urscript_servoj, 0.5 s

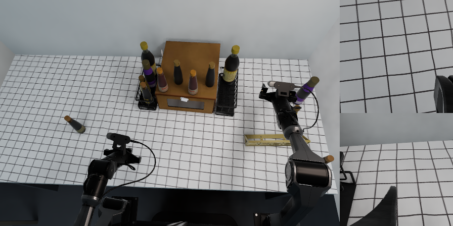R joints -2 110 -71 -16 -9 21, 551 -320 170, 90 -2 -44, -6 -100 -6, 86. L joints -7 50 -37 -6 50 7, 214 273 179, 52 -8 -85, -15 -99 0, 0. Camera -6 2 1029, 42 13 -90, 11 -99 -10
servoj([-0.0365, 1.9142, -1.2405, -0.2712, -0.1575, 0.3669]) # right
rq_move(36) # right
servoj([-0.1212, 0.8752, -0.6374, -0.0961, 0.8664, 0.1224]) # left
rq_move(255) # left

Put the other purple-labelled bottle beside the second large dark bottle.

servoj([-0.1555, 1.8805, -1.3073, -0.2816, 0.0932, 0.3998]) # right
